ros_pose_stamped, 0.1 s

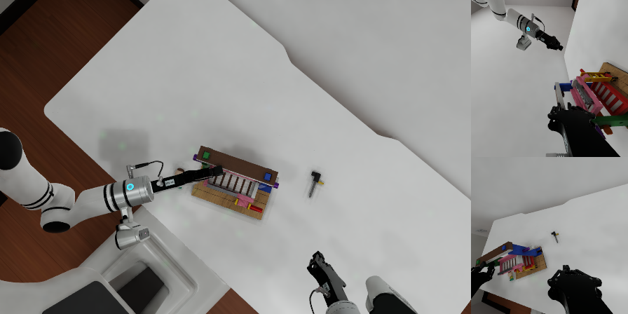R 347 -229 164, 33 37 -87, 9 -93 -36, 3. L 332 49 194, 85 -53 -4, -3 2 -100, 24. Camera 319 -14 843, 9 9 -99, 68 -73 0
right_pose: {position: {x: 0.3471, y: -0.2295, z: 0.1637}, orientation: {x: -0.967, y: -0.013, z: -0.174, w: 0.188}}
right_gripper: {position: 0.0029}
left_pose: {position: {x: 0.3320, y: 0.0494, z: 0.1937}, orientation: {x: -0.347, y: 0.630, z: -0.607, w: 0.337}}
left_gripper: {position: 0.0242}

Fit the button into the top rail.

right_pose: {position: {x: 0.3564, y: -0.2225, z: 0.1521}, orientation: {x: -0.966, y: -0.028, z: -0.187, w: 0.175}}
right_gripper: {position: 0.0150}
left_pose: {position: {x: 0.3116, y: 0.0609, z: 0.1998}, orientation: {x: -0.393, y: 0.652, z: -0.573, w: 0.303}}
left_gripper: {position: 0.0277}
